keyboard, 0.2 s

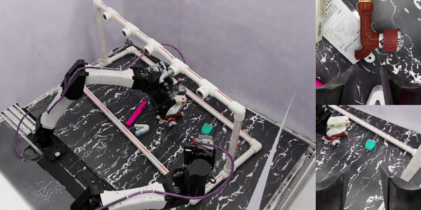R 136 909 616, 18 5 98, 98 -5 -18, 46. L 14 1080 925, 48 86 17, 31 1 -95, 34. Camera 1155, -1 75 67, 100 1 0

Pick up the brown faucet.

R> s4 l3 x1 L> d11 f2 w3 x1
